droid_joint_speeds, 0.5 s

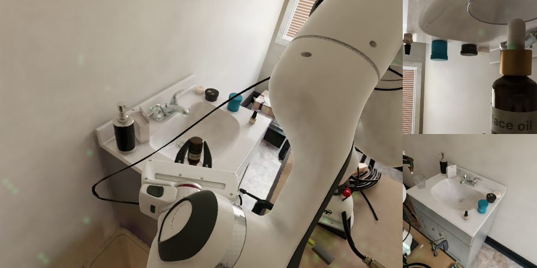R joints 52 27 19 -114 -57 62 19, 345 272 258, 44 -90 -8, 90 44 0, 35. Camera 177 622 642, 31 -68 -66, -85 -51 13

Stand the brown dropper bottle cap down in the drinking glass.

[-0.01, -0.01, -0.01, -0.04, -0.01, 0.04, 0.01, 1.00]
